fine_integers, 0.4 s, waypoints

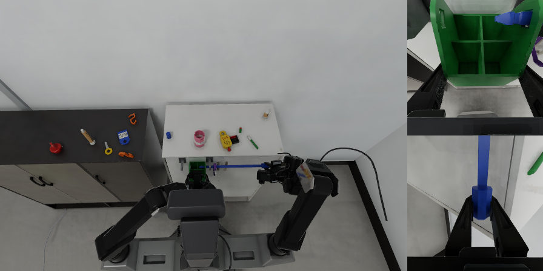R 327 -327 -17, 68 30 -68, 71 -2 70, 22. L 301 1 -56, 86 -2 -51, -3 -100 -1, 80. Camera -81 -7 958, 52 -3 -86, -4 -100 1
32721,-32732,-1733,17398,19399,10438,2200,30129,140,-5641,27208,-410,15591,7996

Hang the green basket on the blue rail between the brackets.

32688,-31473,-1750,17401,19378,10428,0,30131,136,-5638,27205,-405,15568,3878
